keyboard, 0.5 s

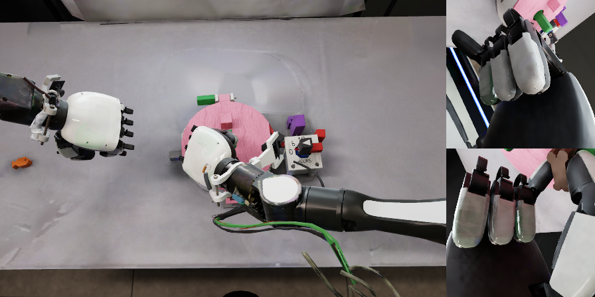R -21 758 230, 0 100 0, 77 1 -64, 12, tips 32 88 71, 37 53 75, 25 72 2, 41 69 -11, 56 66 -23. L -258 703 239, -8 86 -51, 98 16 11, 8, tips 29 -90 71, 31 -60 76, 11 -76 7, 25 -76 -5, 41 -76 -18. Camera 856, -3 94 33, 100 3 0

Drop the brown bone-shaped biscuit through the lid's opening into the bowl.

R> a1 x12 L> x1
